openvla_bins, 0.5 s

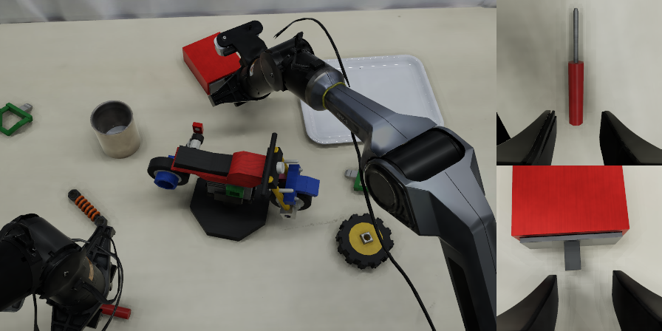R -11 -144 866, -30 0 95, 86 -44 27, 39. L -208 185 646, -3 46 89, 23 -86 45, 35. Camera 737, 4 -47 -88

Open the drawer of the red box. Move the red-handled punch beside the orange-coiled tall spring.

128 128 128 128 128 128 98 127 134 138 127 128 128 88
